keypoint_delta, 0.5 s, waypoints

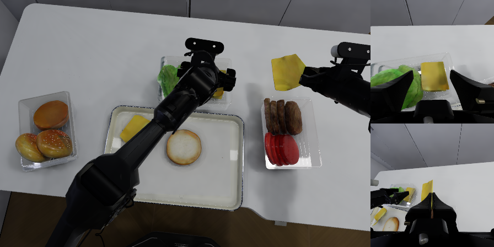R 293 574 325, -26 66 70, 95 29 8, 1. L 72 675 376, 20 80 57, 97 -8 -23, 88. Camera 759, 1 95 33, 100 -1 0

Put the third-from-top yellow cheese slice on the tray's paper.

R500500500505502500496499500 L507519501496500500506500499
